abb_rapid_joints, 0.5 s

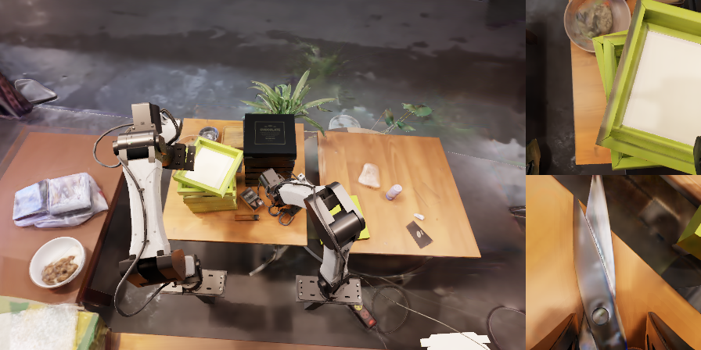R joints 35 105 54 -32 30 78, 306 -109 11, 36 -35 -86, -70 -71 0, 43. L joints 13 77 99 -84 5 12, 274 266 317, 47 1 -88, -1 -100 -2, 98. Camera -162 10 1000, 51 1 -86, 5 -100 3
T_ROB_R: MoveAbsJ [34.6,105.2,54.2,-32.5,29.8,77.8], vmax, fine, tool0;
T_ROB_R: g_MoveTo 42.6;
T_ROB_L: MoveAbsJ [12.7,77.0,98.7,-84.3,5.1,12.4], vmax, fine, tool0;
T_ROB_L: g_MoveTo 98.2;

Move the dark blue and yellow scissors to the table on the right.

T_ROB_R: MoveAbsJ [34.0,106.0,53.4,-31.4,28.9,76.8], vmax, fine, tool0;
T_ROB_R: g_MoveTo 16.8;
